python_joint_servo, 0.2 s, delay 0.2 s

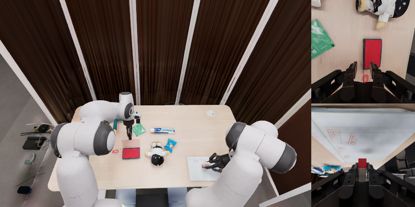R joints -31 24 -13 -137 43 107 -34, 310 -370 56, -1 82 -57, -100 -2 0, 18. L joints 6 22 -16 -116 0 118 32, 501 150 118, -35 -4 -94, -94 -4 35, 30. Camera -105 19 1128, 67 -4 -74, -2 -100 3
right.servo_j([-0.534, 0.424, -0.228, -2.389, 0.745, 1.866, -0.597])
right.gripper.move(0.018)
left.servo_j([0.112, 0.389, -0.280, -2.026, 0.008, 2.060, 0.560])
left.gripper.move(0.030)

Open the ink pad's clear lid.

right.servo_j([-0.538, 0.481, -0.216, -2.371, 0.762, 1.896, -0.624])
right.gripper.move(0.000)
left.servo_j([0.115, 0.417, -0.280, -2.071, -0.006, 2.138, 0.550])
left.gripper.move(0.029)
